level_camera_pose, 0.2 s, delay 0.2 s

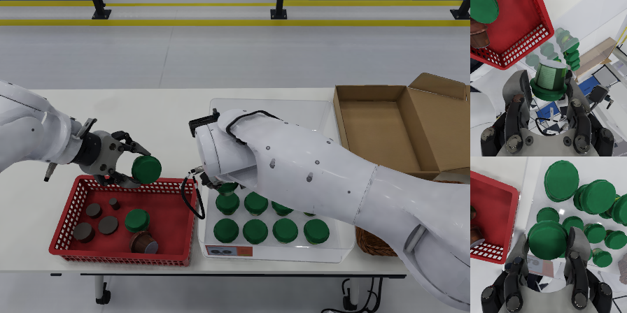R -31 625 376, -10 94 32, 95 0 31, 59. L -198 548 362, 50 83 24, 37 -45 81, 54. Camera 773, -1 82 57, 100 2 0
R492656344490594532595500531059 L451637340550583524537455581054

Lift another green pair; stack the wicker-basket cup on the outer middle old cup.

R492658344490594532595500531048 L451635341553581526532453582044
